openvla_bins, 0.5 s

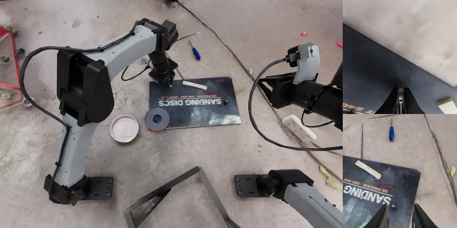R 266 -93 415, -29 -47 83, 94 -29 17, 24. L -12 -132 630, 23 41 88, 71 -69 14, 7. Camera 567, 1 -35 -94

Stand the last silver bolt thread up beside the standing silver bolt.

151 117 105 107 142 144 64 138 135 113 167 105 146 0
